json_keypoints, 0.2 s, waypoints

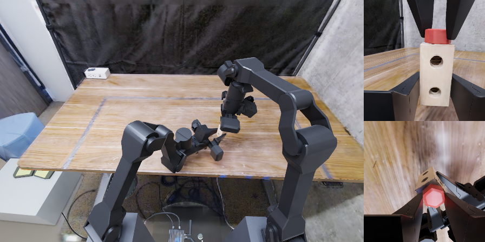R 360 -129 141, 6 6 -100, -99 15 -5, 19. L 359 -123 85, 50 -87 5, -86 -50 -4, 25. Camera -105 23 626, 70 2 -72, 3 -100 0
{"right": {"points": [352.5, -136.5, 260.7, 378.6, -132.1, 142.0, 340.5, -126.5, 140.1]}, "left": {"points": [299.6, -19.3, 79.4, 339.7, -134.6, 84.4, 379.0, -111.9, 86.4]}}

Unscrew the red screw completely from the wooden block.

{"right": {"points": [351.4, -134.7, 260.1, 368.0, -125.5, 141.2, 349.3, -132.5, 139.7]}, "left": {"points": [299.6, -18.3, 77.3, 350.7, -127.2, 82.1, 368.0, -117.2, 82.9]}}
